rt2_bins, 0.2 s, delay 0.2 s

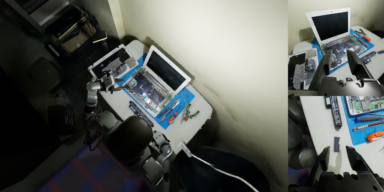R 116 -104 50, 14 47 -87, 97 -24 3, 40. L 182 255 180, 80 -46 -39, -49 -87 2, 35. Camera 108 16 1004, 13 13 -98, 71 -71 0

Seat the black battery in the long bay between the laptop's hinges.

0 142 124 131 126 101 119 131 132 114 115 136 139 112 145
